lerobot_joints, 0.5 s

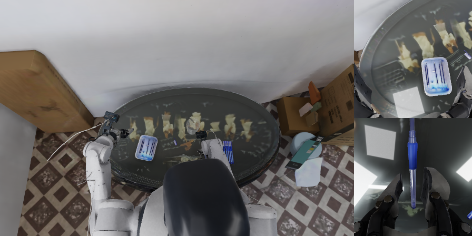R joints -80 -83 68 -80 -83 8 80, 406 -136 12, 17 4 -98, 22 -97 0, 27. L joints 99 -73 -109 -116 55 -22 -62, 458 339 291, 78 -23 -58, -26 -97 4, 126. Camera 19 53 1379, 41 0 -91, 3 -100 2
{"right_j1.pos": -79.8, "right_j2.pos": -83.3, "right_j3.pos": 68.4, "right_j4.pos": -79.6, "right_j5.pos": -82.6, "right_j6.pos": 8.2, "right_j7.pos": 79.6, "right_grip.pos": 21, "left_j1.pos": 98.7, "left_j2.pos": -72.8, "left_j3.pos": -108.6, "left_j4.pos": -116.5, "left_j5.pos": 55.1, "left_j6.pos": -21.6, "left_j7.pos": -62.0, "left_grip.pos": 100}

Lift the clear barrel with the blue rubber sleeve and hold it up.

{"right_j1.pos": -79.9, "right_j2.pos": -83.1, "right_j3.pos": 68.4, "right_j4.pos": -79.5, "right_j5.pos": -82.4, "right_j6.pos": 8.1, "right_j7.pos": 79.4, "right_grip.pos": 0, "left_j1.pos": 98.7, "left_j2.pos": -72.8, "left_j3.pos": -108.6, "left_j4.pos": -116.5, "left_j5.pos": 55.1, "left_j6.pos": -21.6, "left_j7.pos": -62.0, "left_grip.pos": 100}
